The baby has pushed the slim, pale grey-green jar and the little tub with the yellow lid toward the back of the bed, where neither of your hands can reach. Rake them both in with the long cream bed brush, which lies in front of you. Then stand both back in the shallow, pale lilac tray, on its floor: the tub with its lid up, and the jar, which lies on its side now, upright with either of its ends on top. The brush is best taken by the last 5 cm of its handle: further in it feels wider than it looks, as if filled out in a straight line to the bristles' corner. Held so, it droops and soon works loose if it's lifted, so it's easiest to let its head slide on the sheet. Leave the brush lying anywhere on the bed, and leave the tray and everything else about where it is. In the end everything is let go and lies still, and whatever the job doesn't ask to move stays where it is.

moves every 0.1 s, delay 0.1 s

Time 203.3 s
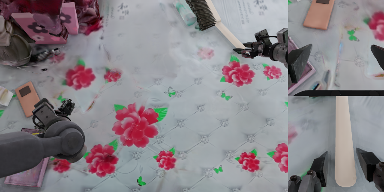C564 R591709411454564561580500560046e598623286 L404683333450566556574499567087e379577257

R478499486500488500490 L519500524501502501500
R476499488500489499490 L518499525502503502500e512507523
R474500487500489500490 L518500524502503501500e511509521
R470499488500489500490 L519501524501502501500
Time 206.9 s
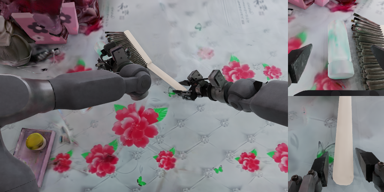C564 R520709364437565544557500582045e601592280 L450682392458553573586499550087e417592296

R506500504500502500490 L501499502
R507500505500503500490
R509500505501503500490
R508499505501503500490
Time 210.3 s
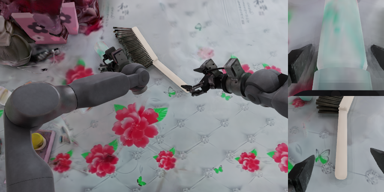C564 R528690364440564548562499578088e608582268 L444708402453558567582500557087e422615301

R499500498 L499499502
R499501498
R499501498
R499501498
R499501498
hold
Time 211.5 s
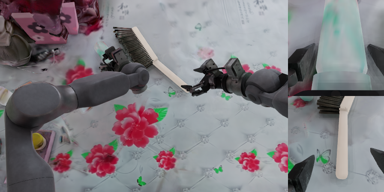C564 R528690364440564548562500578088e608582267 L444708403453557567582500558060e422615301

L499501499500500500460
L499501499500500500460
L499501499500500500460
L499501499500500500460
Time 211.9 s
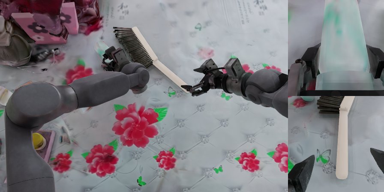C564 R528690364440564548562500578088e608582267 L444708403453557567582499557057e422615301

hold
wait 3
L499493498
L498485496
L497470496
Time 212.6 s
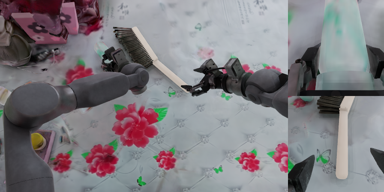C564 R528690364440564548562500578088e608582267 L443707401453558567582500558057e420613301

L497458496
L498453496
L500454495
L500454495
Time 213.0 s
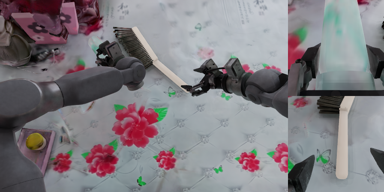C564 R528690364440564548562500578088e608582267 L441691398453558566582501558057e415603298

L500454495
L501470499e498479493
L503487502e502489498
L501497502
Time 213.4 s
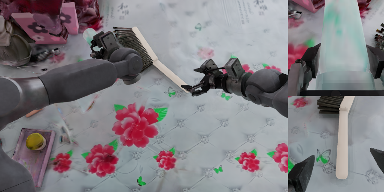C564 R528690364440564548562500578088e608582267 L440680397453558567582500558057e413596295

L502497501
L502497501
L502497502
L501497502
L501497502
L501498501
L501498501
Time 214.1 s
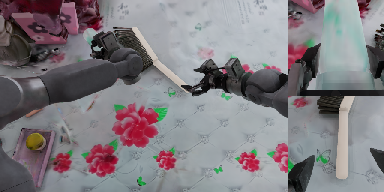C564 R528690364440564548562500578088e608582267 L440680397453558567582500558057e412595295

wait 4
L497500493497503502490
L493500485494506503490
L488500476490509505490
L486500470488512507490
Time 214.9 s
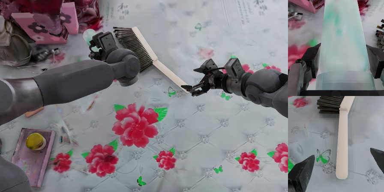C564 R528690364440564548562500578088e608582267 L438679392456561566586508550057e408592292

L487499468488513507490
L486500467488513507490
L487499468488512507490
L487499468488512507490e482481478
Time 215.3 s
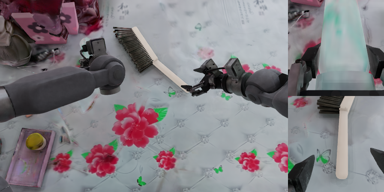C564 R528690364440564548562500578088e608582267 L433678380461568562592525531057e399585283

L488498468488513507490e483481477
L486498467487512507490
L486498467488512507490
L487498468488512506490
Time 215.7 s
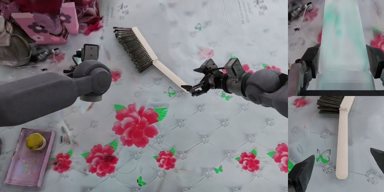C564 R528690364440564548562500578088e608582267 L428677367465574557592538508057e392579274

L488498467488512506490
L488496468488512507490
L489497468488513507490e498477477
L489496469488513507490e503473477
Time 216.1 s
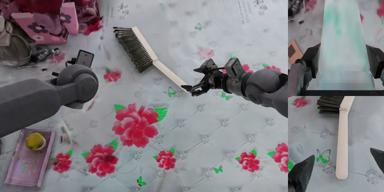C564 R528690363440564548562500578088e608582267 L424676354468581549588545483057e389572265

L486494468488512508490
L487496468488512507490
L485494468488512508490e558437473
L481492467488511509490e560446473
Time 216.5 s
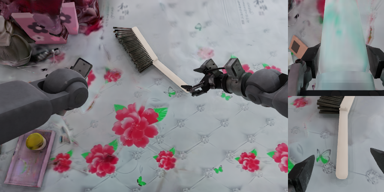C564 R528690363440564548562500578088e608582267 L421674342469586540577548457057e399556255

L481493468489511509490
L483495467489511508490
L486496466488511508490e538478480
L486495467488511508490e535481481
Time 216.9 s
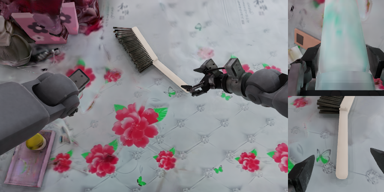C564 R528690363440564548562500578088e608582267 L415672329465588532561547437057e415542246

L485496467488511507490
L485497467488511507490
L487498467487511507490e528489485
L487499467487511507490e536489486
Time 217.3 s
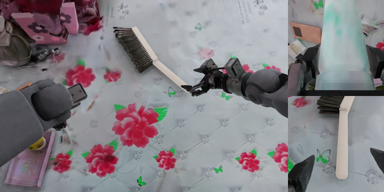C564 R528690363440564548562500578088e608582267 L411670316461589523543540419057e424537239

L482498467488512508490
L482501466488512507490
L483503466488511506490
L482504466488511506490
